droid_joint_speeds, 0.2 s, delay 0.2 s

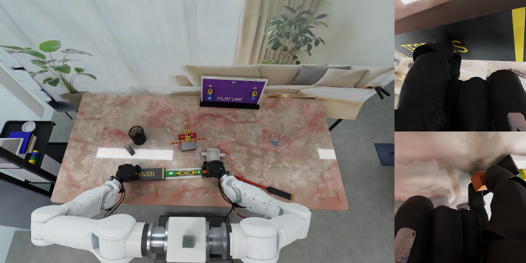R joints -65 -42 12 -92 -20 8 -27, 372 -61 21, -9 84 -54, -99 -4 11, 11, tips 8 -144 185, 14 -153 177, -26 -133 97, -14 -131 88, 7 -125 77. L joints 53 -13 8 -93 12 -7 42, 348 297 38, 6 -53 -84, 100 7 3, 7, tips -32 142 187, -29 142 179, -41 124 94, -31 125 85, -12 122 85. Camera -35 -34 1326, 45 1 -89, 2 -100 0

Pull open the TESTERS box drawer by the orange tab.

[0.01, 0.01, 0.00, 0.02, 0.01, -0.07, 0.02, 0.72, -0.025, 0.026, 0.019, -0.012, -0.034, 0.023, 0.000, 0.000, 0.000, 0.000, 0.000, 0.000, 0.000, 0.000, 0.000, 0.00, 0.00, 0.00, 0.00, 0.00, 0.00, 0.00, 0.93, 0.000, 0.000, 0.000, 0.000, 0.000, 0.000, 0.000, 0.000, 0.000, 0.000, 0.000, 0.000, 0.000, 0.000, 0.000]
